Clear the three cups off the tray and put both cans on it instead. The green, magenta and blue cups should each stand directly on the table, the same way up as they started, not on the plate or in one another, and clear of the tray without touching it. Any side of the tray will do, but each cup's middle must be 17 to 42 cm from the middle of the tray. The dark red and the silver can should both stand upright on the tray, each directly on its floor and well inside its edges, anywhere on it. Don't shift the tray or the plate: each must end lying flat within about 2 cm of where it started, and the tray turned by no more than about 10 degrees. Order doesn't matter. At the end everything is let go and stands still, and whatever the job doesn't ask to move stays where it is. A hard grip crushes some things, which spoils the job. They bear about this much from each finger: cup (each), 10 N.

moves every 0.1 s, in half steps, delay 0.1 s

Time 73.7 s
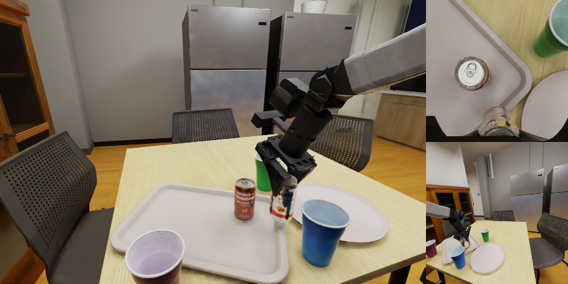C518 R539566356474589538583501555053

R417486468503476500490
R418498466501476498490
R431524466498480496490
R447540468496484495490
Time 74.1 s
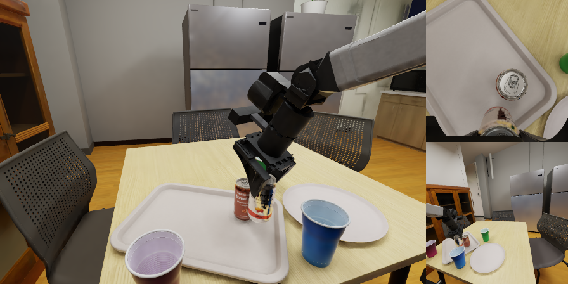C518 R524564351468587537576501565053

R458542476496488495490
R464534488500490497490
R472518497503492500490
R479514502504494501490
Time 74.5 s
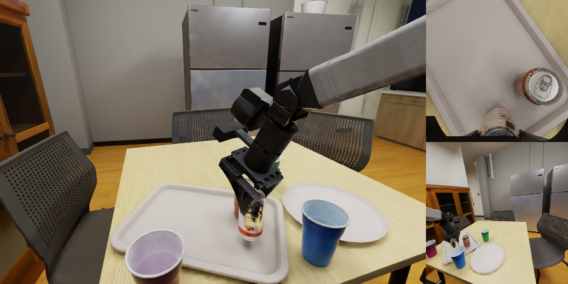C518 R519571346468589532572501569053

R484514505504496501490
R486520505
R490528500
R494530495
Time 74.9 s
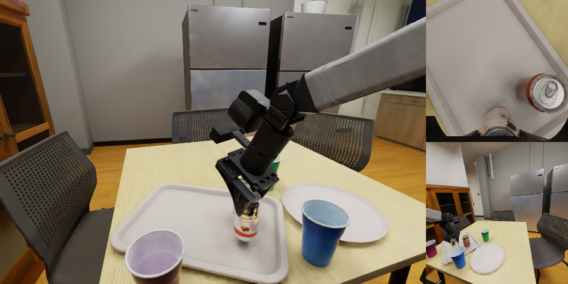C518 R517572347466588533572501570053

R496532492
R496532492
R496530492
R498524493
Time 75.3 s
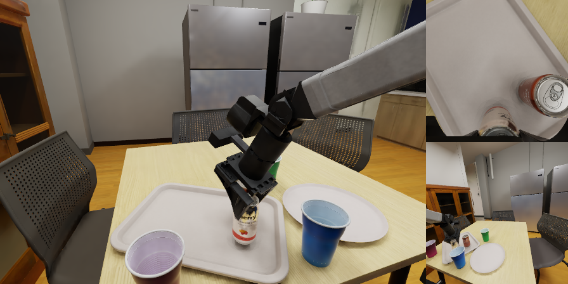C518 R516574347466588533571501570053

R499520492
R499516492
R499516492
R499516492
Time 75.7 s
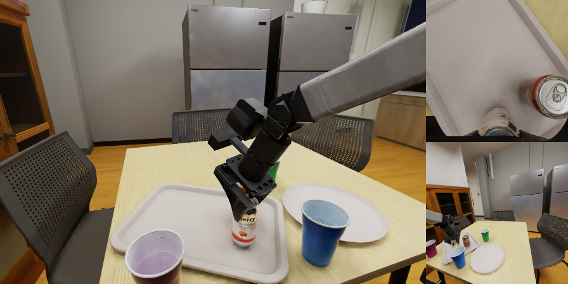C518 R516575347466588534571501570053

R500514493
R500514493
R502512494
R504506498
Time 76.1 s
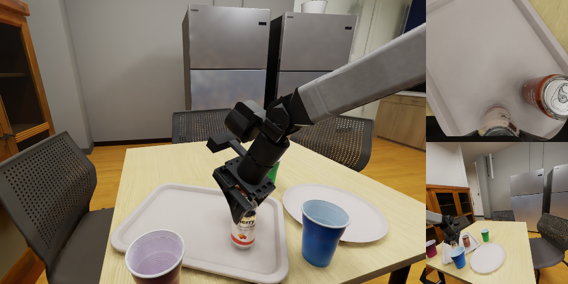C518 R516576346466588533571501571053

R504504498
R504504498
R504504498
R504504498
R503504500
R503504500
R503504500
R503504500
R503504500
R503504500
R503504500
R503504500
R503504500
R503504500
R503504500
R503504500
R503504500500500500522
R503504500500500500522
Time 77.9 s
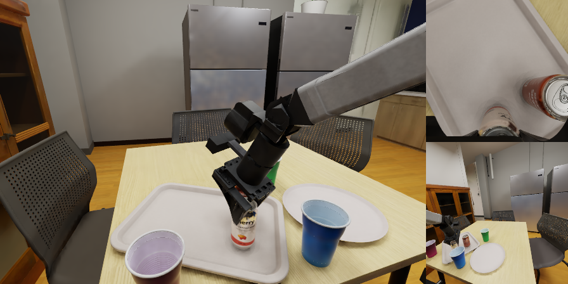C518 R515576346466588533570500571053

R503504500500500500522
hold
R496490502
R496488502
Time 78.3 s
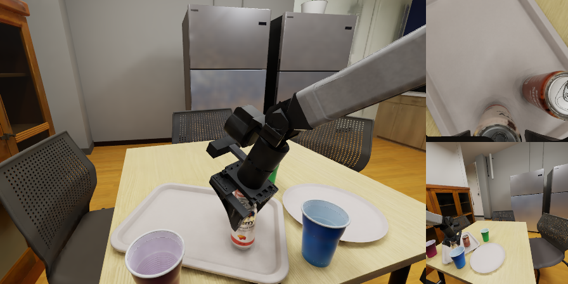C518 R516579346468589532570500571075

R496488502
R505460494
R514434485
R530398470
R542364457
R547360450
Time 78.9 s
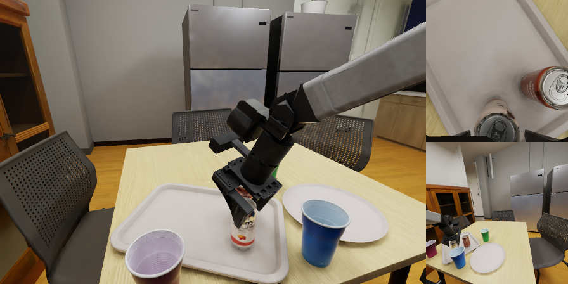C518 R519573344468589532570500571075

R548376449
R541428458
R532474467492500494500
R524500475490500493500
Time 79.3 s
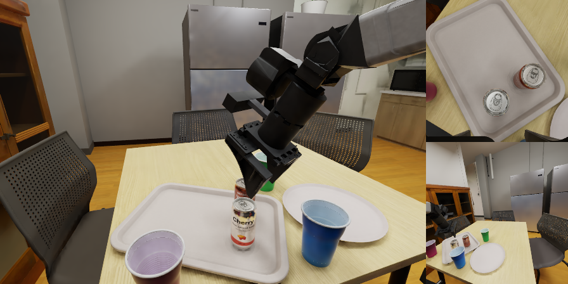C518 R523554340464586536570500571075

R518504479492500494500
R512500484495500496500
R510498487
R507494490
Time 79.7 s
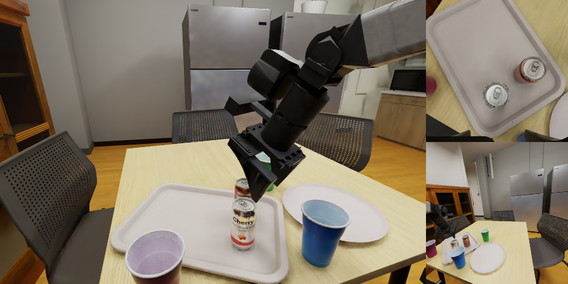C518 R525555338466588534570500571075

R504490495
R501490498
R500488500
R499488502
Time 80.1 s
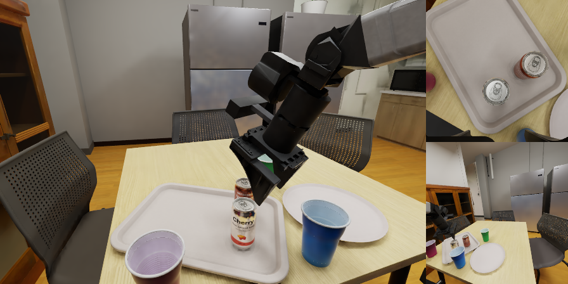C518 R526556337468589532570500571075

R499492502
hold
hold
hold
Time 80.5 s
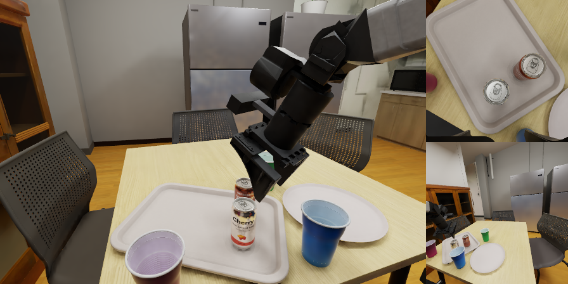C518 R526554337467588533570500571075

hold
hold
hold
hold
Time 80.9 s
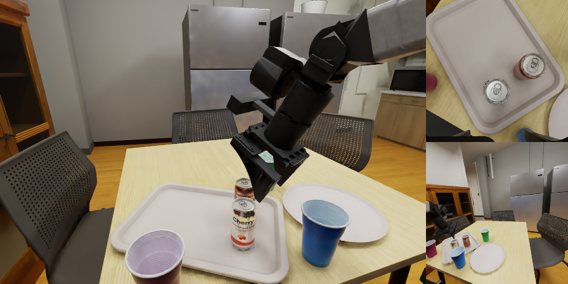C518 R526554337467588533570500571075

hold
hold
hold
hold
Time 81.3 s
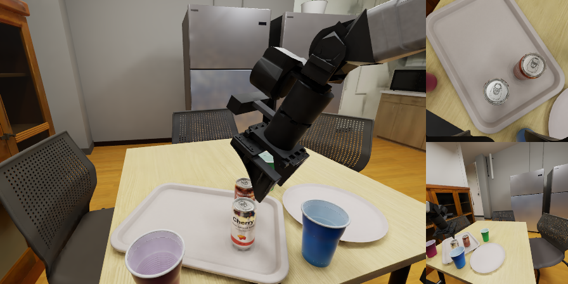C518 R526554337467588533570500571075

hold
hold
hold
hold
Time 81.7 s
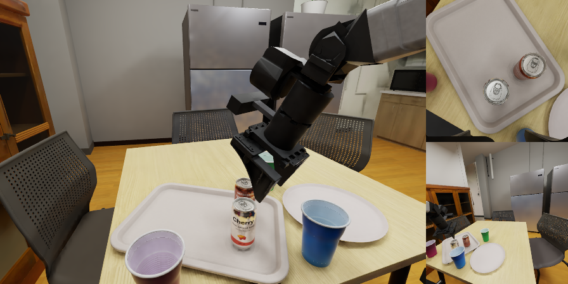C518 R526554337467588533570500571075

done
